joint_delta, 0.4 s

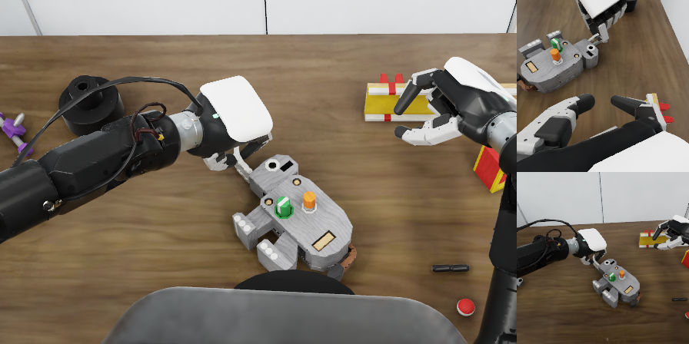R joints -31 -4 -17 -2 -53 11 62, 527 -148 119, 8 79 -61, 100 -4 7, 20, tips -5 122 181, -4 161 177, -14 122 115, -33 124 111, -52 127 109. L joints -50 32 -71 17 33 -3 -12, 528 75 36, 7 4 -100, 53 -85 1, 7, tips 9 131 174, 7 157 173, 17 123 114, 36 124 110, 55 127 108. Camera -5 -6 864, 52 5 -85, 0 -100 -6

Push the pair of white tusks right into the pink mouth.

R500500500500500500500506t500500500i500500500 L496499500496500504494493t500500500i500501500m500500500r500500500
